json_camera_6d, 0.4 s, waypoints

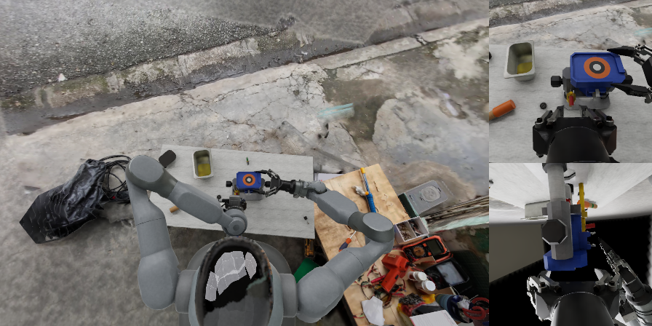R 46 83 1181, -99 -17 -4, -13 88 -45, 92. L -39 168 1190, -1 -15 99, 100 0 1, 31. Camera 1553, 1 -39 -92
{"right": {"position": [0.046, 0.083, 1.181], "rotation": [-0.108, 0.441, 0.891, -0.134, 0.881, -0.453], "gripper": 0.092}, "left": {"position": [-0.039, 0.168, 1.190], "rotation": [0.007, -0.988, -0.155, 1.000, 0.005, 0.012], "gripper": 0.031}}

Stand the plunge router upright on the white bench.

{"right": {"position": [0.033, 0.073, 1.183], "rotation": [-0.181, 0.398, 0.899, -0.046, 0.910, -0.412], "gripper": 0.097}, "left": {"position": [-0.040, 0.167, 1.190], "rotation": [0.004, -0.988, -0.154, 1.000, 0.002, 0.013], "gripper": 0.030}}
